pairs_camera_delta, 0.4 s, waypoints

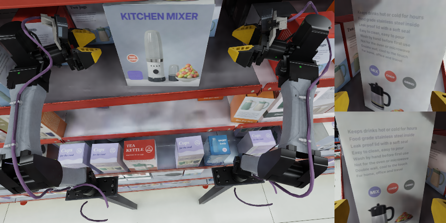R 199 -206 557, -94 -28 18, 33 -81 49, 71. L -222 -206 572, 91 -35 22, 41 76 -50, 72. Camera 840, -2 -51 -86

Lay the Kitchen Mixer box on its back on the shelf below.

R: position x=-16 y=-21 z=+16 rotation rx=-0.6 ry=-3.2 rz=-4.9 grip=-3 | L: position x=+26 y=-23 z=+11 rotation rx=+0.6 ry=+6.8 rz=+10.4 grip=-6
